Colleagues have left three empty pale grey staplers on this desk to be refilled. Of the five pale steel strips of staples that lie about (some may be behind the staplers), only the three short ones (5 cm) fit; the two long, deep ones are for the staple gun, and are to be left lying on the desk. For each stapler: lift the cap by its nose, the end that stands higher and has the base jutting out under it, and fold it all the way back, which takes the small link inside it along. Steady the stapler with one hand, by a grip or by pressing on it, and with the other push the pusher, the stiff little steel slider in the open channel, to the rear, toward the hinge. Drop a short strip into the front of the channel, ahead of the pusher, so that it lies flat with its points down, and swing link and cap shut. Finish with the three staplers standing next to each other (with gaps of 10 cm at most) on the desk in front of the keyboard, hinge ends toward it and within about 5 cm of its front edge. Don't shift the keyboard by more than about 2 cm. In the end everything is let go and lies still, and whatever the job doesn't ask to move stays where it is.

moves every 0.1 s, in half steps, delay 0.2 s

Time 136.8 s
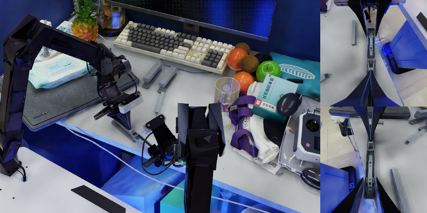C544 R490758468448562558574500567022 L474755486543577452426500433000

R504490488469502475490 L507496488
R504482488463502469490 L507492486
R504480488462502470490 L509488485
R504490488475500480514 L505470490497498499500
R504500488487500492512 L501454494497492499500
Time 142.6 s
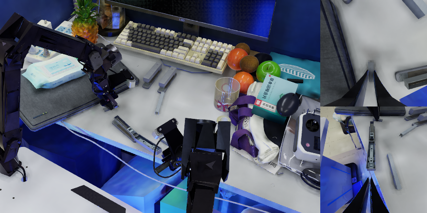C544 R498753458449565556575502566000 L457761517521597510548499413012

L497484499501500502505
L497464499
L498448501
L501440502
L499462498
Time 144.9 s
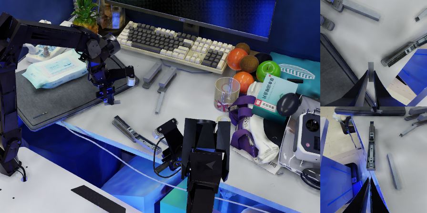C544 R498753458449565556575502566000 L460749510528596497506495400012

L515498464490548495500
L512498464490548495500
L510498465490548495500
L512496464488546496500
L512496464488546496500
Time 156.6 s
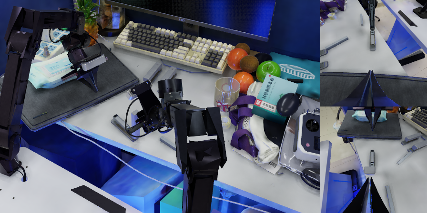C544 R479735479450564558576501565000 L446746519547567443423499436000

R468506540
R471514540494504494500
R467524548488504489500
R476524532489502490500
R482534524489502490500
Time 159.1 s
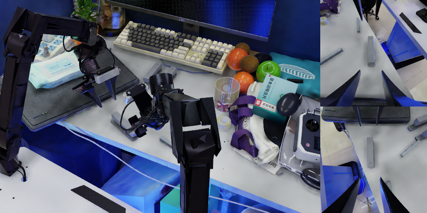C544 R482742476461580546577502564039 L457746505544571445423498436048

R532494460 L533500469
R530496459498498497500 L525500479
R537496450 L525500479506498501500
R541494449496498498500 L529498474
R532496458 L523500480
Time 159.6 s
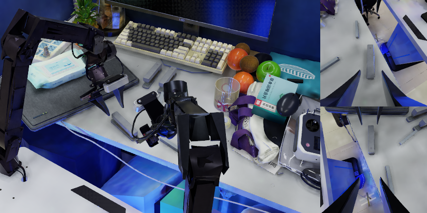C544 R492740464462581545577501563039 L464747496542573446423498436048

R516498473 L512502492
R512500478 L506500501
R514500477 L502498503
R517500475499500498500
R513498480
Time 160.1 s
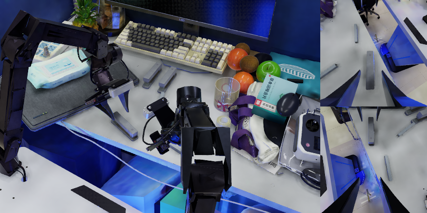C544 R498739458462581544577501564039 L467747492542573446423498437048

R511500483
R509500485497498499500
R508500483
R508500483
R507500486
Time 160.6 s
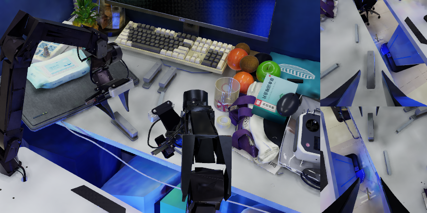C544 R501738455463582544577501563039 L467746493542574447423499436048

R503502491
R500502493
R499502496
R499502496
R498502497
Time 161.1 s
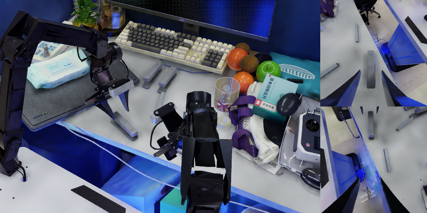C544 R502739453463582543577501564039 L467746493542574448423499436048

R498502497
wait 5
L502526503
L505550504
L511566495
L516568485
L514548489
L507532500
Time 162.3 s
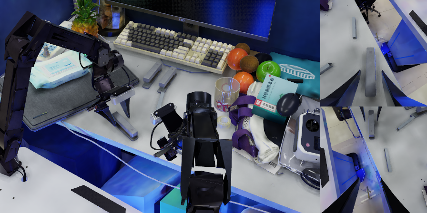C544 R502739453463582543577501564039 L468757491542574448423499436048

L503514505
L498508501
L498504501499498503470
L498504501499498503470
L500504500501500502482
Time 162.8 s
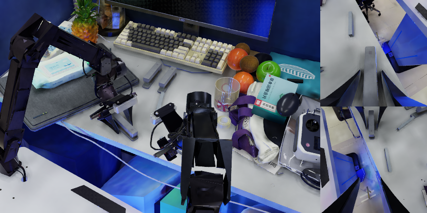C544 R502739453463582543577501564039 L469760491542574448423499436036

L500502500500500500491
L500502500500500500491
L500502500500500500491
L500478500
L500454500
L502434499
L505426497
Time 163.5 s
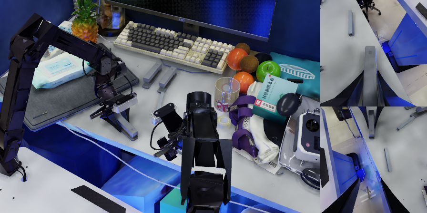C544 R502739453463582543577501564039 L469758492541576449423499436027

L501452494
L500476493
L501488494
L502490496
L504490495
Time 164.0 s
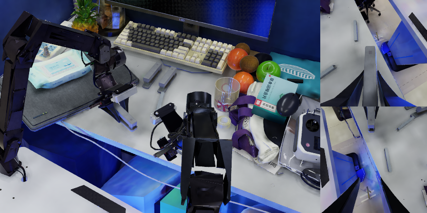C544 R502739453463582543577501564039 L469750492541576449423499436027

L504490495
L504490495
L503490498
L503494498
L503496498
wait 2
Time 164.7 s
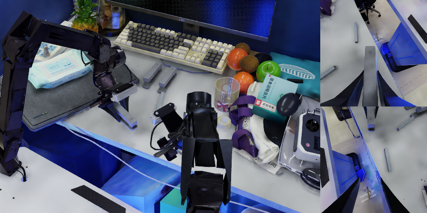C544 R502739453463582543577501564039 L469749491542575448423499436027

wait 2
L514490515500484500490
L530480531500468500490
L542480542500458500490
L544486545500456500490
L541494545500456500490
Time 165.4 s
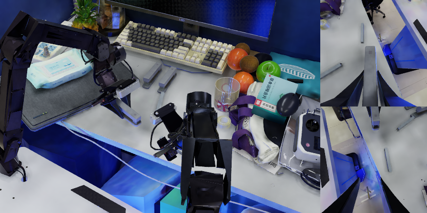C544 R502739453463582543577501564039 L473746495549575455434498425027

L537498543503456501490
L536504544504454502490
L539502549504454502490
L539502553506452501490
L539502553506452501490
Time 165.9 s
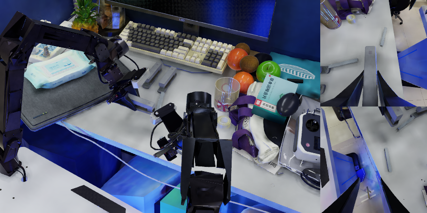C544 R502739453463582543577501564039 L482745503561574472462496407027

L540502555506452501490
L541498557506452498490
L540502558506452498490
L541500559507452500490
L542498561507450500490
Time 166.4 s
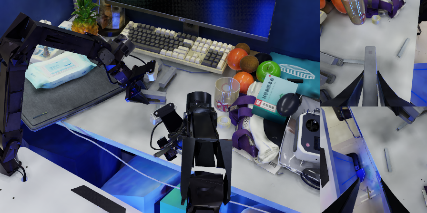C544 R502739453463582543577501564039 L490746511565575494496496400027

L542496561509450499490
L540496562508450497490
L539494563508450497490
L539492563509448499490
L539492563509448499490
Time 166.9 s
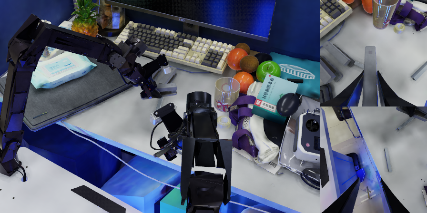C544 R502739453463582543577501564039 L499747520562577516529496404027

L538494561509448499490
L533496562509448499490
L529496560509448499490
L527496556509448499490
L523498554509448499490
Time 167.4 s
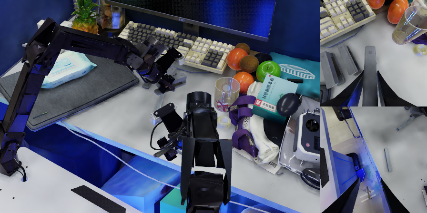C544 R502739453463582543577501564039 L509747530552577536560497420027

L520500554510448501490
L524516559510448501490
L529532562510450501490
L515528550508462502490
L503524538508470502490
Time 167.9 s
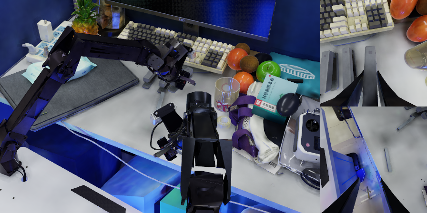C544 R502739453463582543577501564039 L517752539537578551583498445027

L504518536512474500490
L502514532514480500490
L496512524513486501490
L495506522513490501490
L496506524513492498490
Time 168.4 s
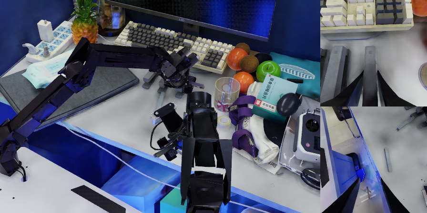C544 R502739453463582543577501564039 L519760542529579554589499455027

L495504522512492500490
L495502518510492501490
L494502516509494503514
L492502517509494503509
L492500517509492503505
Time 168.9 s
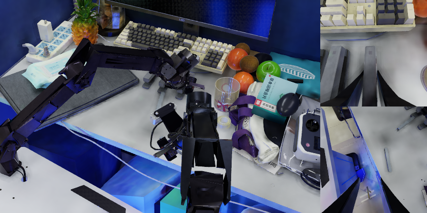C544 R502739453463582543577501564039 L519760542530578556590498456030

L492500517508492502500
L493500512507494503500
L495500508
L498500504
L498500504
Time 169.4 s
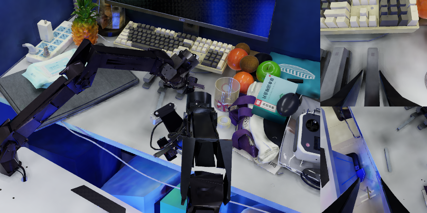C544 R502739453463582543577501564039 L519761544527576559591500458036

L499478503
L498458501
L498444501
L497436499
L494424494
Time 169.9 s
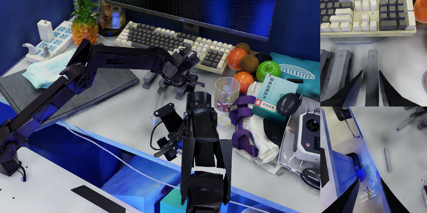C544 R502739453463582543577501564039 L519756544526576560591502458036

L487422487
L470436472
L462454460
L467468460
L475474469
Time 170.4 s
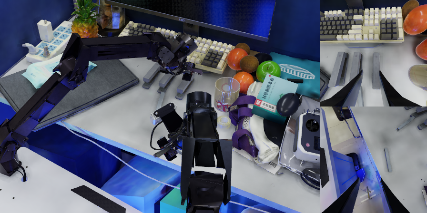C544 R502739453463582543577501564039 L513743540525576559591502459036

L486480485
L490480488
L486482485
L486482483
L491482487
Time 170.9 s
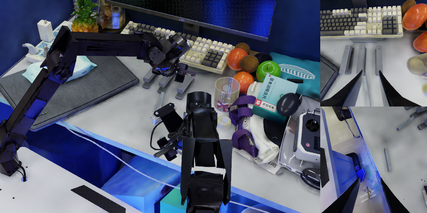C544 R502739453463582543577501564039 L508740535525576559591502459036

L492484488
L491486489
L490486488
L490486488
L496486491
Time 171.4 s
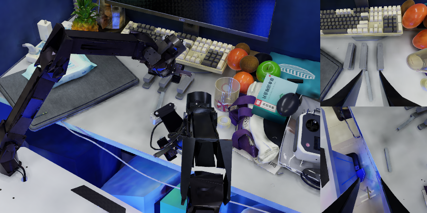C544 R502739453463582543577501564039 L506738533525576560591502459036

L501488497
L502492499
L502492499
L502492499
L502492499
L502492499
L502494499
L500496500
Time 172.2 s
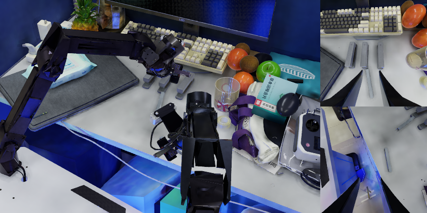C544 R502739453463582543577501564039 L505737532526576560591502459036

hold
hold
hold
hold
hold
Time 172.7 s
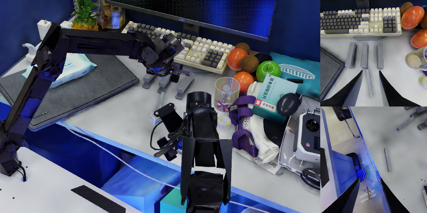C544 R502739453463582543577501564039 L505737532526576560591501459036

hold
hold
hold
hold
hold
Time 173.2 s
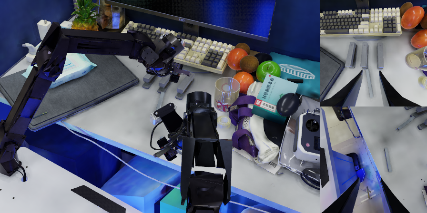C544 R502739453463582543577501564039 L505737532526576560591501459036

hold
hold
hold
hold
hold
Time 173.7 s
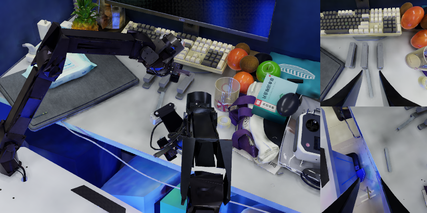C544 R502739453463582543577501564039 L505737532526576560591501459036

done
